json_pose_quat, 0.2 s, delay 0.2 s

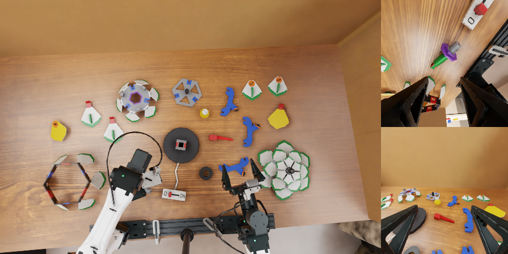R 240 -208 185, 98 18 -2, 18 -98 -7, 96. L 185 176 131, -16 16 -98, -95 -30 10, 58. Camera 271 -28 1115, 12 -2 -99, -4 -100 1
{"right": {"position": [0.240, -0.208, 0.185], "rotation": [0.086, -0.714, -0.041, -0.694], "gripper": 0.096}, "left": {"position": [0.185, 0.176, 0.131], "rotation": [0.018, -0.800, 0.589, 0.110], "gripper": 0.058}}

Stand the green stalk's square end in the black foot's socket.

{"right": {"rotation": [0.086, -0.713, -0.041, -0.694]}, "left": {"position": [0.192, 0.175, 0.125], "rotation": [0.003, -0.548, 0.824, 0.142], "gripper": 0.059}}
